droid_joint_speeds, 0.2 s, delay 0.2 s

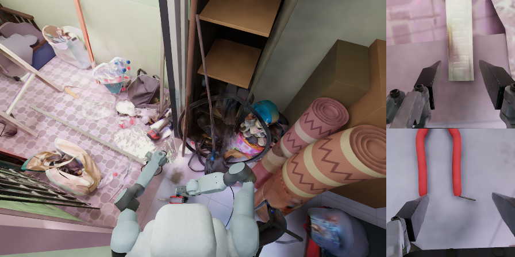R joints 2 74 -99 84 62 -30 2, 305 28 49, 2 25 -97, 100 -5 1, 74. L joints 28 -73 16 -48 -110 3 -68, 532 254 44, 10 24 -97, 87 -49 -3, 43. Camera 26 -12 1563, 49 -3 -87, -2 -100 2

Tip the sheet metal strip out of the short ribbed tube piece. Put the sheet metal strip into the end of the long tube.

[0.22, 0.01, -0.30, 0.04, 0.19, 0.19, 0.03, 0.31, 0.01, -0.06, 0.11, -0.09, 0.04, 0.08, -0.16, 0.57]
